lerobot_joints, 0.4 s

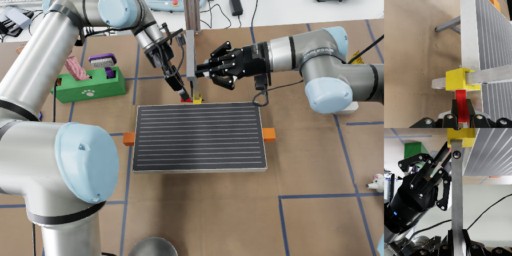R joints 86 -70 102 -117 -16 84, 595 -17 291, 3 96 -27, -100 3 -1, 14. L joints -97 -142 -46 -124 60 85, 606 34 158, -63 -45 -63, -71 1 70, 14. Camera 203 -18 813, 41 4 -91, -2 -100 -6
{"right_j1.pos": 86.3, "right_j2.pos": -70.1, "right_j3.pos": 102.5, "right_j4.pos": -117.3, "right_j5.pos": -15.9, "right_j6.pos": 84.0, "right_grip.pos": 16, "left_j1.pos": -96.6, "left_j2.pos": -141.7, "left_j3.pos": -46.5, "left_j4.pos": -124.5, "left_j5.pos": 59.6, "left_j6.pos": 85.1, "left_grip.pos": 15}

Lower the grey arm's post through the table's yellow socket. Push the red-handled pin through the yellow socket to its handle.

{"right_j1.pos": 86.4, "right_j2.pos": -69.9, "right_j3.pos": 100.8, "right_j4.pos": -110.6, "right_j5.pos": -15.6, "right_j6.pos": 83.9, "right_grip.pos": 0, "left_j1.pos": -96.9, "left_j2.pos": -142.0, "left_j3.pos": -46.1, "left_j4.pos": -124.7, "left_j5.pos": 59.1, "left_j6.pos": 85.2, "left_grip.pos": 0}
